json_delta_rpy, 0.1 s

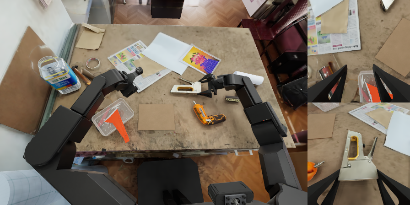R 680 -139 39, 17 76 -63, 98 -20 3, 79. L 653 257 135, 30 -27 -91, -85 -51 -13, 59. Base. Camera 292 190 765, 39 -6 -92, -7 -100 4

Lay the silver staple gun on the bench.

{"right": {"position": {"x": -0.3, "y": -0.6, "z": -5.9}, "rotation": {"roll": -0.1, "pitch": 0.5, "yaw": -0.2}, "grip": 0.38}, "left": {"position": {"x": 4.2, "y": 12.8, "z": -3.3}, "rotation": {"roll": -0.4, "pitch": -0.4, "yaw": 1.9}, "grip": 0.65}}
